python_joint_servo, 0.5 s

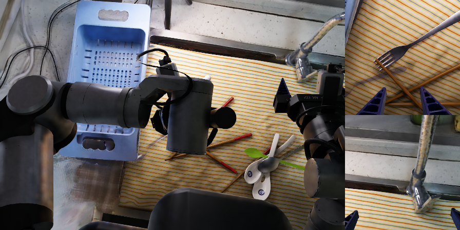R joints -10 -7 -7 -139 -15 86 -94, 436 -219 156, 81 13 -57, 16 -99 -1, 103. L joints -69 32 -56 -113 59 108 -24, 325 44 101, 21 9 -97, 45 -89 2, 40. Camera 133 29 1056, 20 3 -98, 16 -99 0
right.servo_j([-0.172, -0.114, -0.129, -2.431, -0.268, 1.508, -1.635])
right.gripper.move(0.103)
left.servo_j([-1.213, 0.552, -0.985, -1.975, 1.028, 1.890, -0.420])
left.gripper.move(0.040)

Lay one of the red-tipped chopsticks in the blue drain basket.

left.servo_j([-1.315, 0.175, -1.113, -1.654, 1.055, 1.910, -1.218])
left.gripper.move(0.022)
